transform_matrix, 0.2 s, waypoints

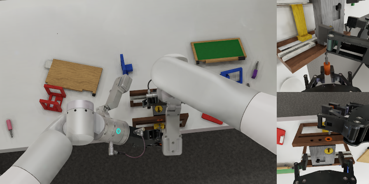R 547 -20 114, 17 0 -99, 2 100 0, 70. L 453 1 87, -5 -71 -71, -4 -70 71, 12. Camera 193 89 1060, 38 -5 -92, -12 -99 0
right matrix: -0.985 0.022 0.171 0.547 0.022 1.000 -0.001 -0.020 -0.171 0.002 -0.985 0.114; gripper: 0.070
left matrix: 0.998 -0.040 -0.055 0.453 -0.067 -0.704 -0.707 0.001 -0.010 0.709 -0.706 0.087; gripper: 0.012

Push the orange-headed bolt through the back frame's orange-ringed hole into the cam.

right matrix: -0.985 0.023 0.169 0.549 0.023 1.000 -0.001 -0.019 -0.169 0.003 -0.986 0.103; gripper: 0.071
left matrix: 0.998 -0.040 -0.055 0.454 -0.067 -0.705 -0.706 0.001 -0.010 0.709 -0.706 0.087; gripper: 0.000
